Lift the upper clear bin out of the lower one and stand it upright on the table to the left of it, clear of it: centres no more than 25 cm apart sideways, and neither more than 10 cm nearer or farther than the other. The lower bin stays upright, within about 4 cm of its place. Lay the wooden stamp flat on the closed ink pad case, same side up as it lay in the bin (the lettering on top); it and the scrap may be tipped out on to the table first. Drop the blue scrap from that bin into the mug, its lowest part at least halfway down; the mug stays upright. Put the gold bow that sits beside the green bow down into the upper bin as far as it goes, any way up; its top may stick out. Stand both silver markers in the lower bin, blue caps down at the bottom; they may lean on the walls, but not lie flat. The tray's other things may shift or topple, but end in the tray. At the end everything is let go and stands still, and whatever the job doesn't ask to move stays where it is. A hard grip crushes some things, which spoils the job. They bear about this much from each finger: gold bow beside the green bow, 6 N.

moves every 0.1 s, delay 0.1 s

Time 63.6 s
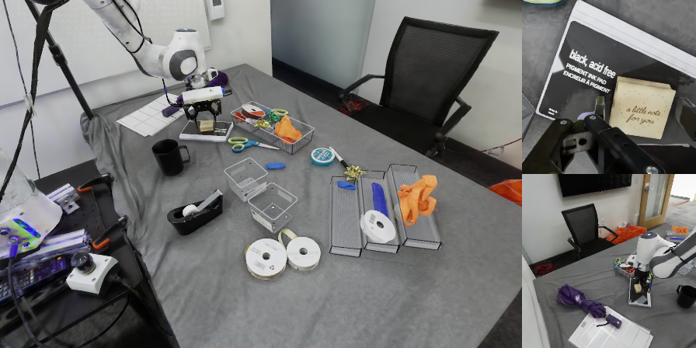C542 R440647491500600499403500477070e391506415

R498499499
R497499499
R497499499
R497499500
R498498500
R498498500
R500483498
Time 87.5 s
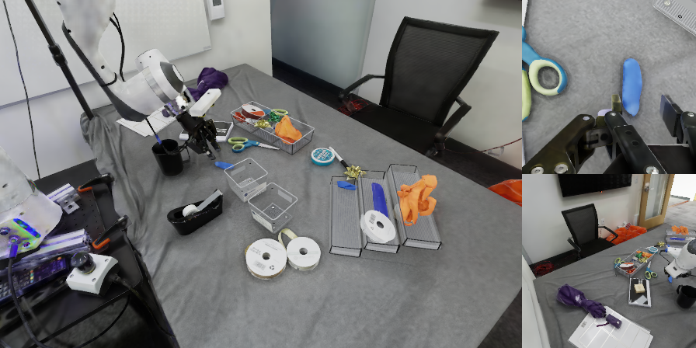C542 R456642437542590486468501405042e386491398

R511521501
R510518502
R509515502
R509514502
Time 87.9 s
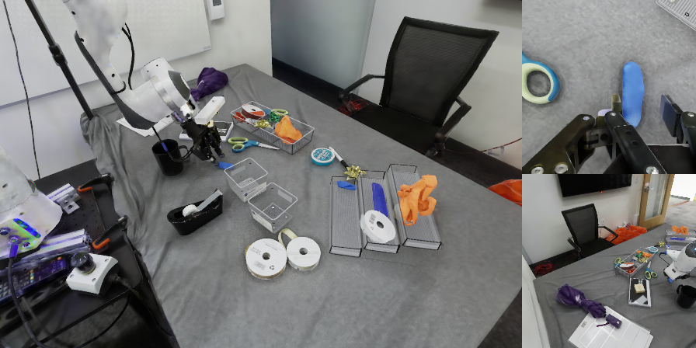C542 R459647436542590486467501405042e390495400

R508513502
R508513502
R506511502
R505509502
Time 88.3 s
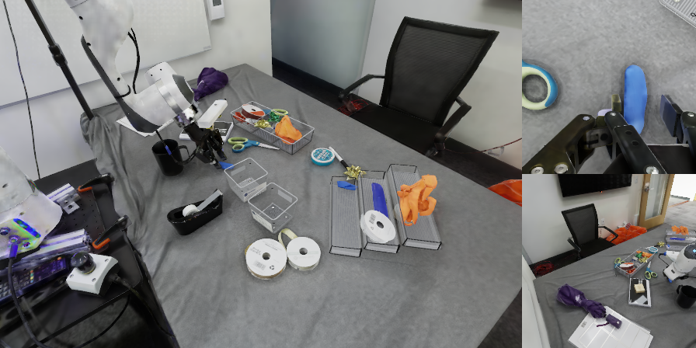C542 R460650436542590486467501405042e392497401

R504506502
R503505502
R503504502
R503504502
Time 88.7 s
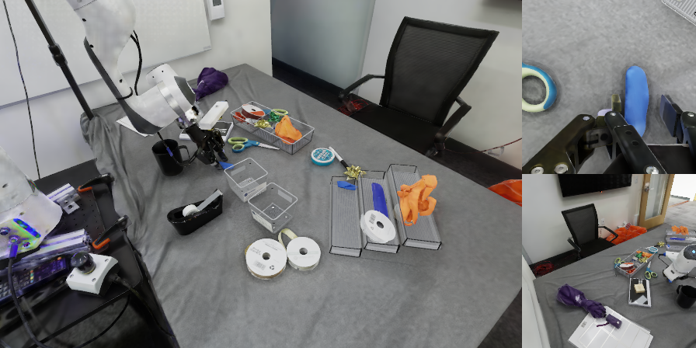C542 R461651436542590486467501405042e393498402

R502503502
R502503501
R501502501
hold
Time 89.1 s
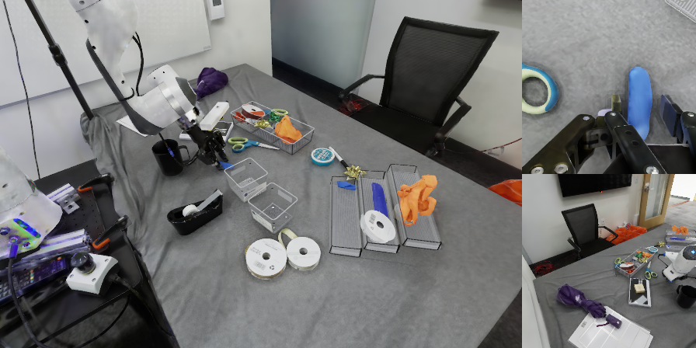C542 R461652436542590487467501405042e393499402

hold
hold
hold
R500499499500500500460
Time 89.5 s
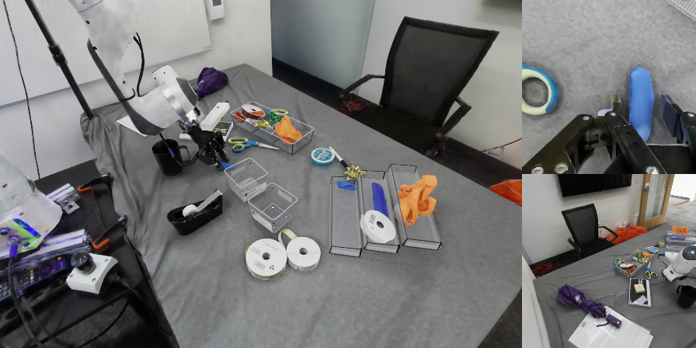C542 R461652437542590487467501406042e394499403

R500499499500500500460
R500499499500500500462
R500499499500500500471
R500499499500500500481
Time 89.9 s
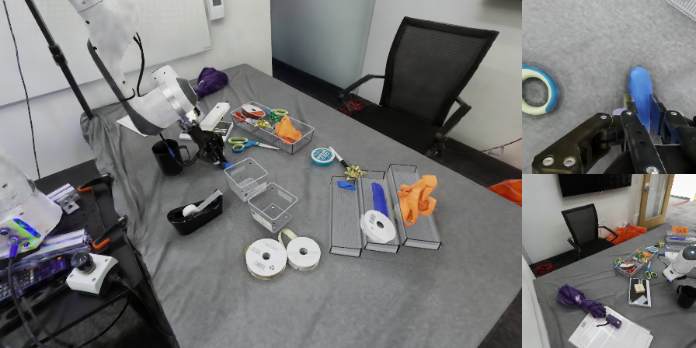C542 R461652437542590487467501405018e394499402

R500499499500500500483
R500499499500500500483
R499499500500500500483
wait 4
R499484500
R499468500
R491447498501500506490
R482431495502499511490
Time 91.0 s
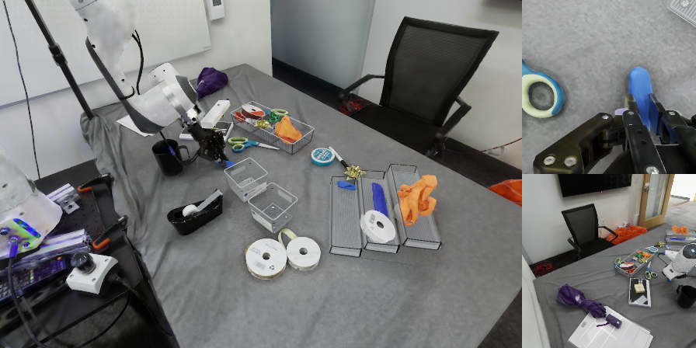C542 R462649438542590488467502406016e392497401

R469429490503498518490
R461436485503498521490
R461456482502497517490
R456467483502496520490
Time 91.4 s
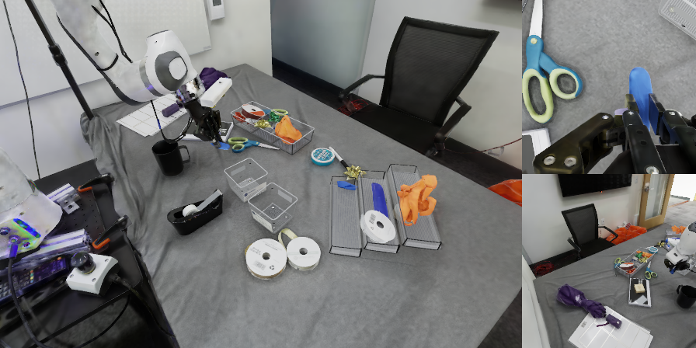C542 R459630439529596494465504406016e384486390

R451473485503496523490
R449474488505497527490
R449472490507496527490
R449472491508496527490
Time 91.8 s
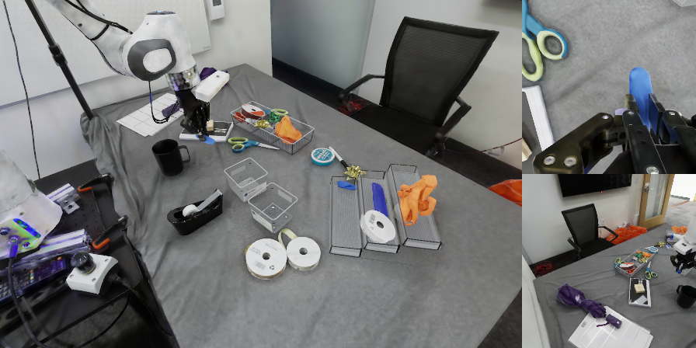C542 R448622436507600499465502407016e375480383

R448473493508496527490
R448475496509496528490
R450476499510496528490
R452479503511496529490
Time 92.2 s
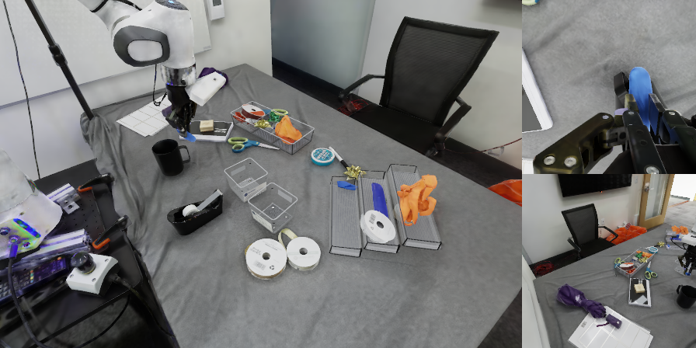C542 R435615433481598506465499406016e368477380

R454482505512497529490
R459498507512497526490
R465511509512497523490
R471520510511497520490
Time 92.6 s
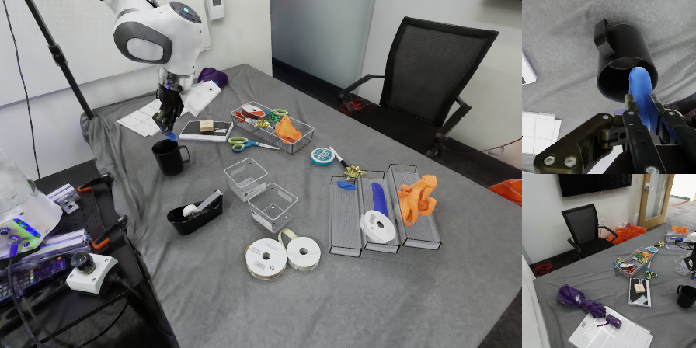C542 R423612431458590513465497406016e369477379

R480517512509498515490
R488516512508498511490
R493513513507498507490
R495511513507499505490
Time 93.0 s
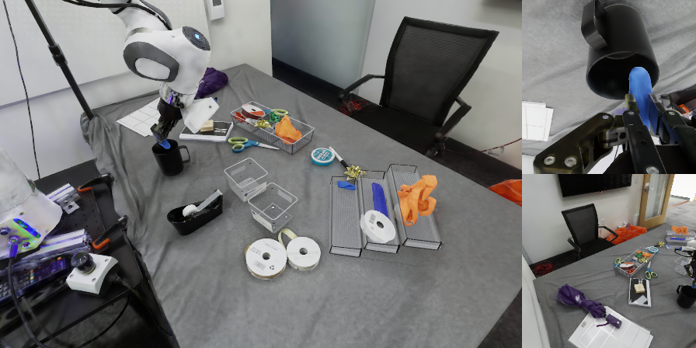C542 R418618431448584515466496406016e376479379

R497510512507499504490
R498510512506499503490
R498509511506499503490
R498509511506499503490e516508496
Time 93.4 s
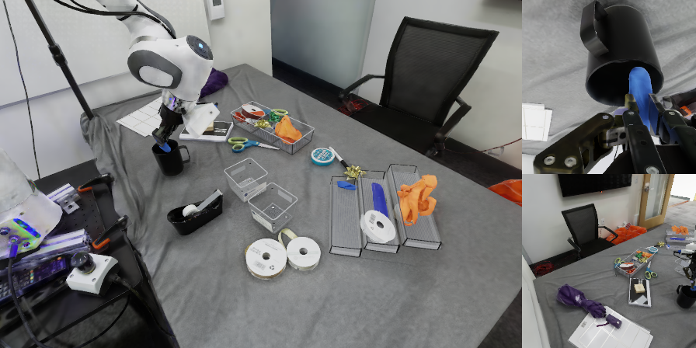C542 R417622431447583516466497406016e379481379

R498510511506499503490e517508495
R498509510506498502490
R498507509505498502490
R498504509505497502490
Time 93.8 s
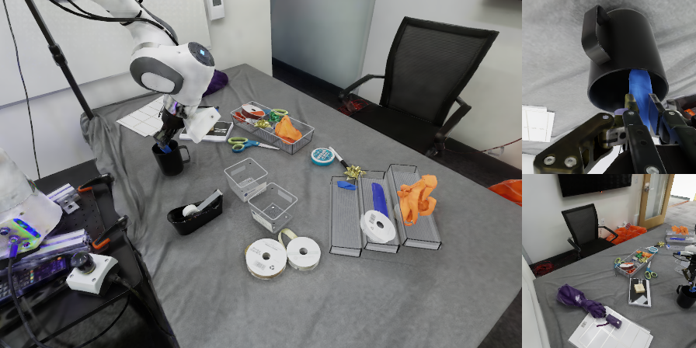C542 R417624432446582518465498406016e382482378

R498501509504497502490
R498500509504497501490
R498499508504497501490
R498500508504497501490
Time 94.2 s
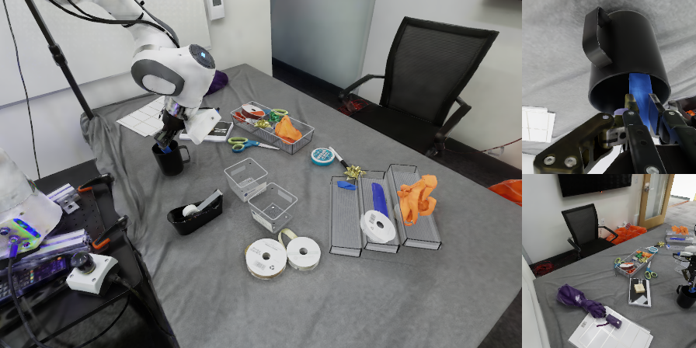C542 R417625432446582518465498406016e383483378

R498500507504497502490
R499500505503499502490
R499500503
R498499502
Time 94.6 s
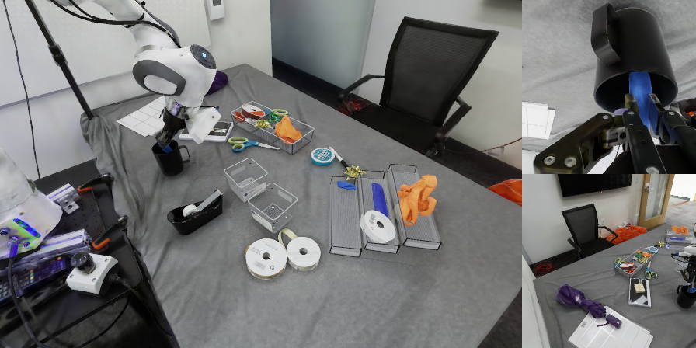C542 R417626434446582519468500405016e384483378

R498498501
R498497502
R498496501
R498497501
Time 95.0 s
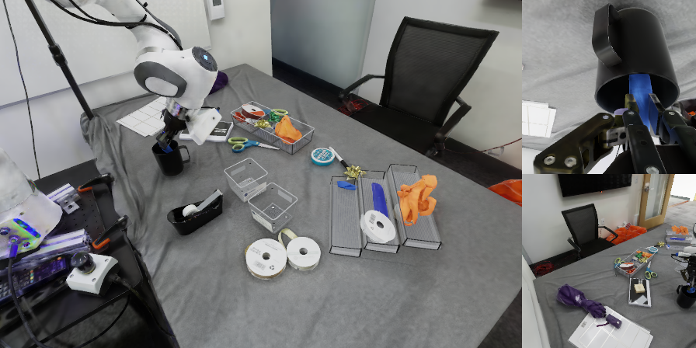C542 R417626434445581520468501405016e385484377

R499498500
hold
hold
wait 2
R500499499500500499540
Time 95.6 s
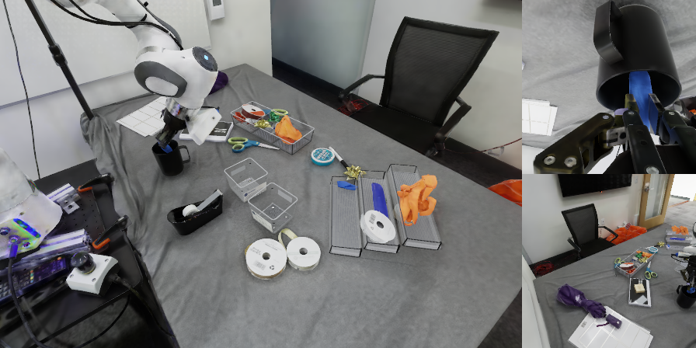C542 R417625434444581520467501406016e385484377

R500499499500500499540
R500499499500500499540
R500499499500500499540
R499499499499500499534
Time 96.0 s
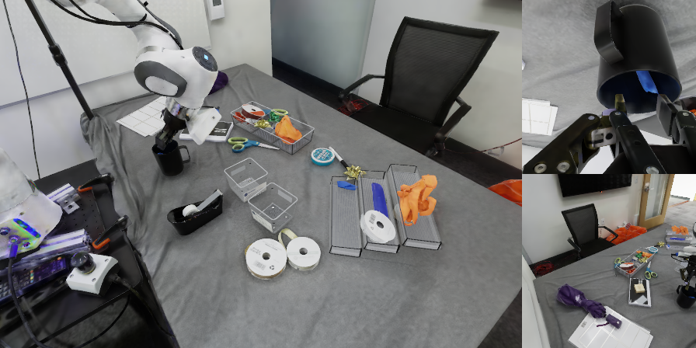C542 R417625434444581520467501406040e385484377

R499500499499499500525
R498500499499499500516
R498501499499499500507
R498501499
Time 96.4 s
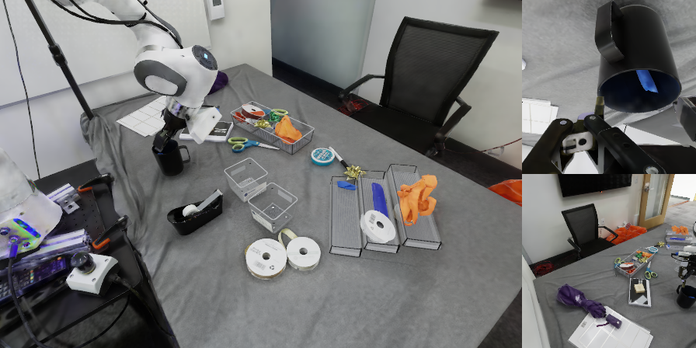C542 R417625434445581520467501406070e384484377

R498501499
R498501499
R499501498
R499501498
R500501498
R500501498
R508488496
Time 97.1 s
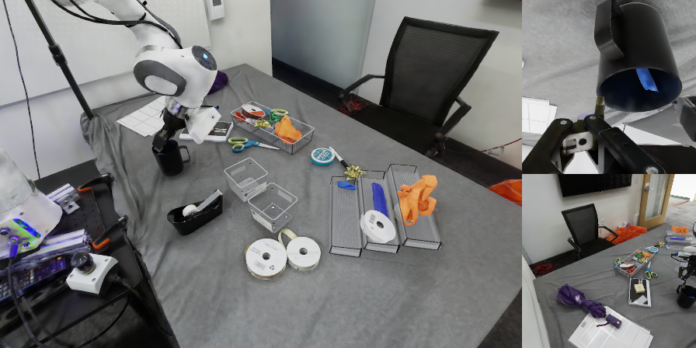C542 R416625434444581520468501405070e384483378

R516476495
R529470499497507499500
R541469504495513498500
R536478505495513498500
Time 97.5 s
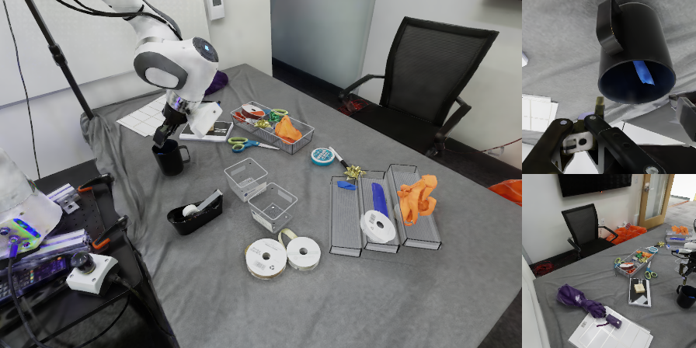C542 R420620434446582519467500406070e382482378

R536487510494517499500
R536496515492521499500
R540500520491524499500
R545503524491526498500
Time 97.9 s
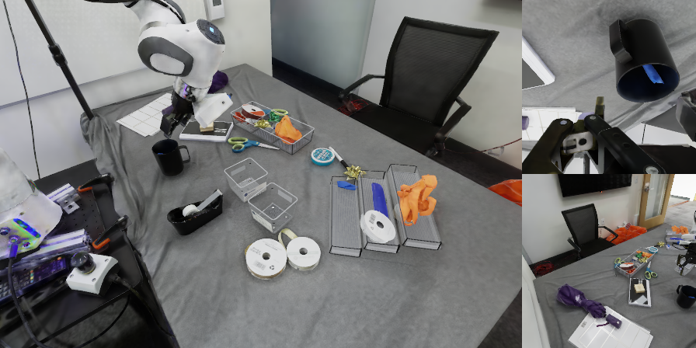C542 R429614436451585522452495412070e380481377

R547506527491527497500
R548509528490527497500
R549510528490527498500
R550510528490527498500
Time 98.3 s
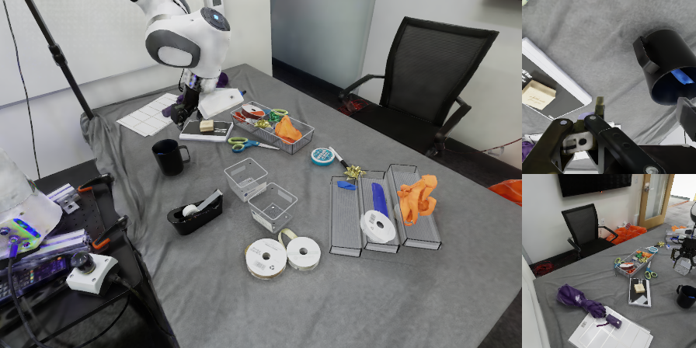C542 R440613442460589524432489427070e382483379

R551511527490528497500
R551511527490528497500
R550512526490528497500
R550512526490528497500
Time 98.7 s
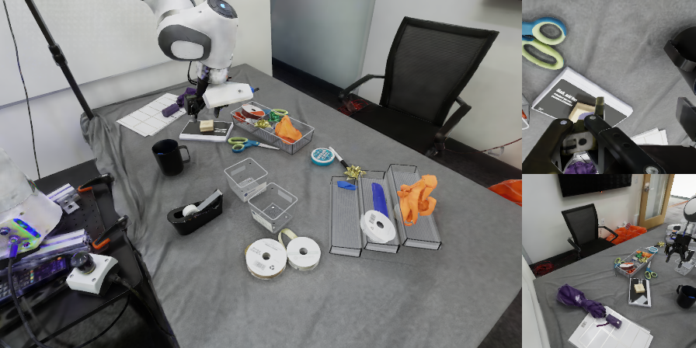C542 R452612448470592524416486448070e386485382

R551512526490528497500
R552512526490528497500
R552513526490527497500
R552514526490527497500
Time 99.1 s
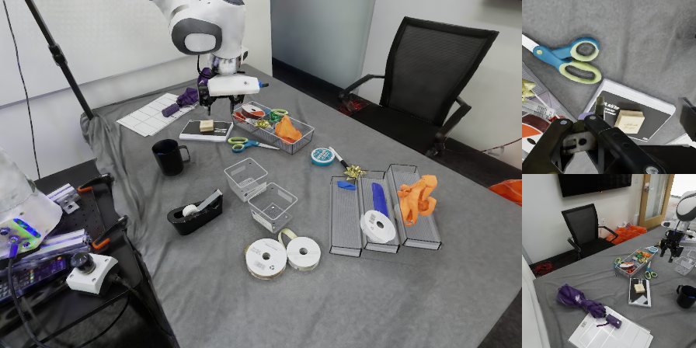C542 R463612454479595521405485473070e390489386

R552515526490528497500
R552516526490528497500
R552516525490528497500
R550516524490527497500
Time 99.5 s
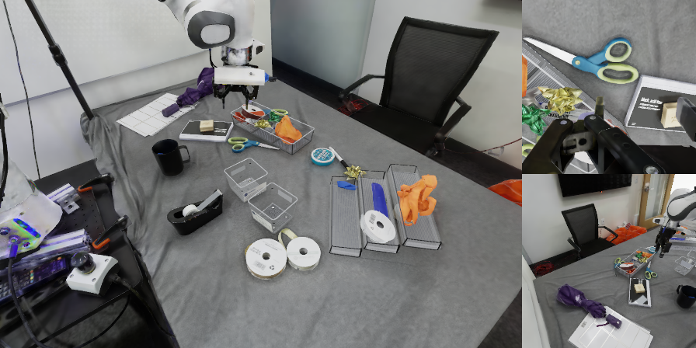C542 R476611461487598516401487499070e394494392

R539516517492520499500
R535516515492518499500
R533516512492517499500
R532515511492517499500
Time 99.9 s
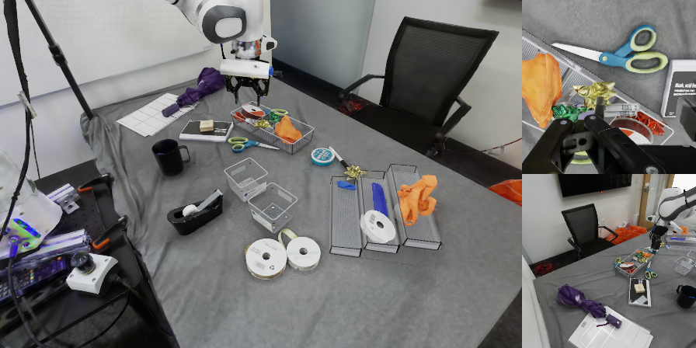C542 R485611466492599511402490519070e398500398

R527516510494514499500
R524516509494512500500
R521517507495511500500
R520516505495510500500
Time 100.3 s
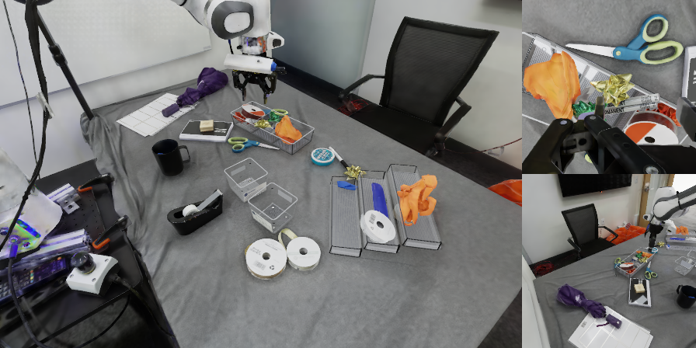C542 R491611469495600507405493530070e400505402

R519516504495509500500
R518516504495509500500
R517516504495509499500
R515517504496508499500
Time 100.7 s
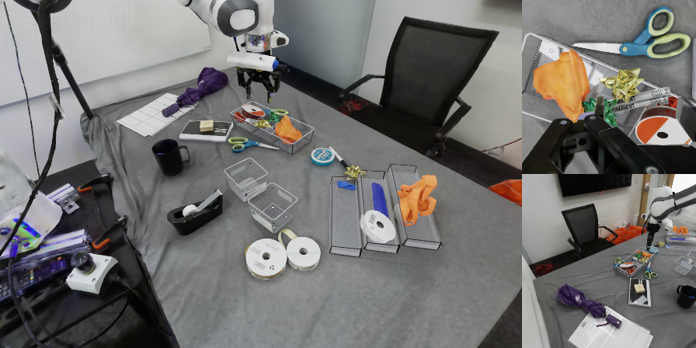C542 R494611471495600505407494537070e401509404

R512517502496506500500
R509517500497504500500
R508516498497504500500
R507516498497503500500
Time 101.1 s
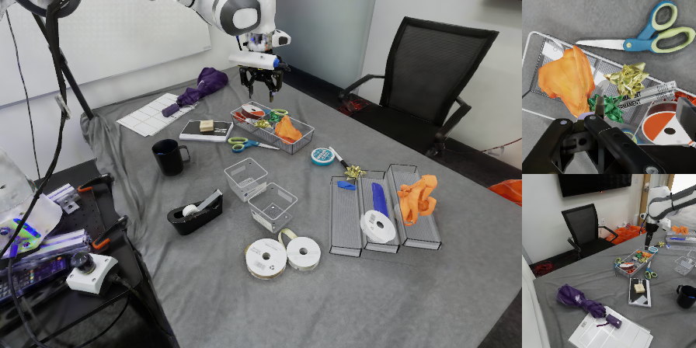C542 R496611472496600504408495540070e402511406

R507516498497503501500
R505515499498502501500
R504511500
R503505500
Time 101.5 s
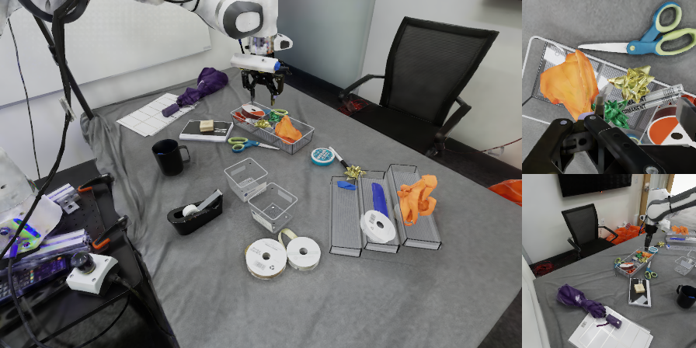C542 R497615471496600502409495542070e403514407

hold
R500496500
R499496499
R498498499
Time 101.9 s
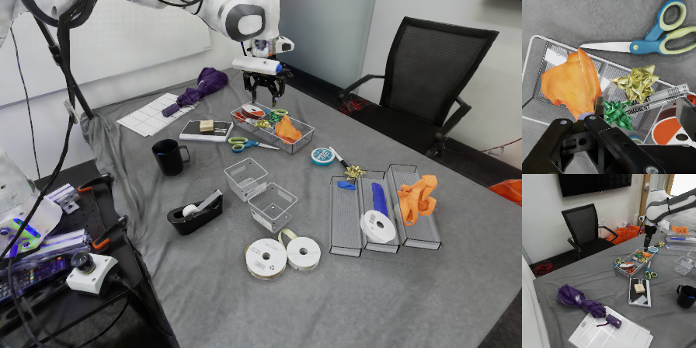C542 R498616472496600502410495542070e404516407

R497499499
R497500498
R497500498
R497500498
R497500498
R497500498
R496513499
R495526500500499500500
R495537501
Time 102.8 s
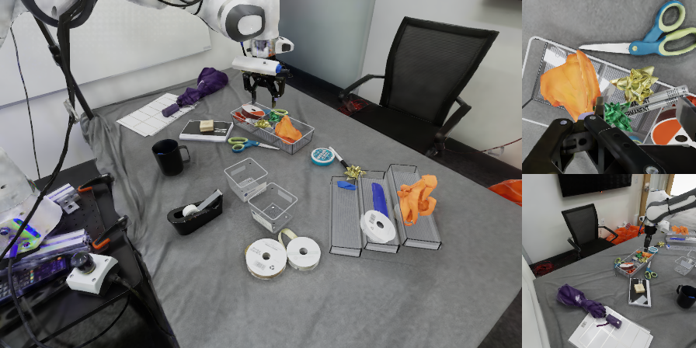C542 R497617471495600501410495542070e404516407

R498542503
R500541505501498498500
R502536505501498497500
R504524505502498497500
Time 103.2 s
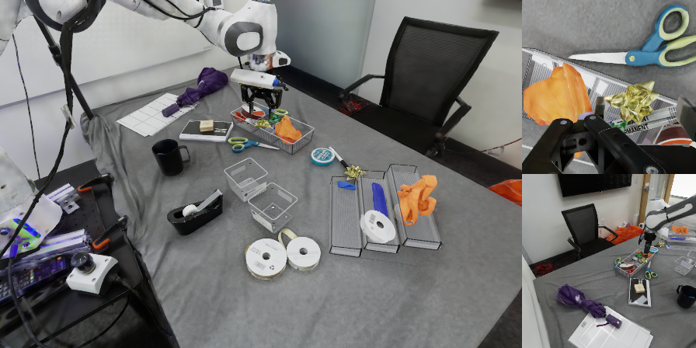C542 R494627471494600500409494542070e405518408

R505518505502498497500
R506515504502499498500
R506514504
R506515504
